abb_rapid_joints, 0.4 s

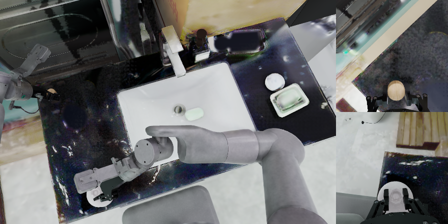R joints 48 23 -66 -114 32 53 36, 248 166 266, -13 75 -65, 99 17 -1, 24. L joints -88 29 109 -40 -62 43 -44, 624 260 196, 26 -23 -94, -66 -75 0, 28. Camera 154 -17 1084, 30 -10 -95, -31 -95 0
T_ROB_R: MoveAbsJ [47.5,22.8,-66.3,-114.0,32.3,52.9,36.3], vmax, fine, tool0;
T_ROB_R: g_MoveTo 24.4;
T_ROB_L: MoveAbsJ [-87.6,29.0,109.1,-40.5,-62.0,42.6,-44.3], vmax, fine, tool0;
T_ROB_L: g_MoveTo 28.5;

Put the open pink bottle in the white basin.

T_ROB_R: MoveAbsJ [48.3,22.9,-65.8,-114.7,33.0,53.8,36.2], vmax, fine, tool0;
T_ROB_R: g_MoveTo 9.2;
T_ROB_L: MoveAbsJ [-85.6,26.3,109.5,-35.1,-61.7,41.0,-45.8], vmax, fine, tool0;
T_ROB_L: g_MoveTo 13.6;
